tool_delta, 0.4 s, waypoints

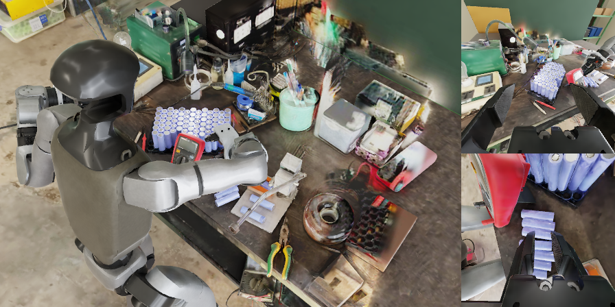R -26 973 781, -39 83 39, 84 15 52, 21. L -334 814 893, 87 25 42, 44 -3 -90, 82. Camera 1030, 0 76 64, 100 0 0

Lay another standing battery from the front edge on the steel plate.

R566513537504556517499 L500500500
